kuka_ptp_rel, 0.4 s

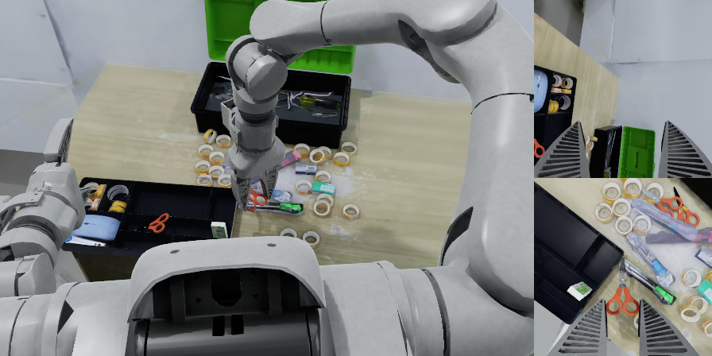R joints 22 -18 -124 -83 161 -52 -44, 474 -38 94, 2 2 -100, 46 -89 -1, 48. L joints 126 -12 -10 -167 -96 12 56, 440 266 277, 93 3 -36, 36 2 93, 119. Camera -169 -13 903, 65 -5 -76, -8 -100 0

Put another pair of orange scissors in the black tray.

R: PTP_REL {A1 -8.08, A2 16.78, A3 15.21, A4 13.99, A5 -50.28, A6 -20.56, A7 37.66}
R: GRIP(44.8)
